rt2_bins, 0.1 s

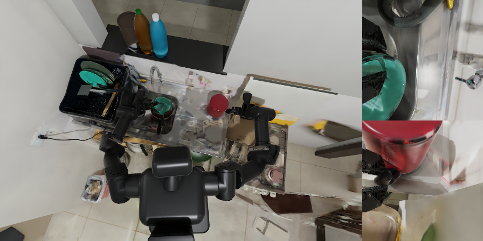R 503 -436 188, 39 18 -90, -11 -97 -24, 16. L 636 166 128, 58 -37 -73, -33 -92 21, 41. Camera 20 -44 1450, 32 0 -95, -3 -100 -1

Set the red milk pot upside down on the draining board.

0 128 127 127 127 130 128 255 128 128 127 128 128 128 147
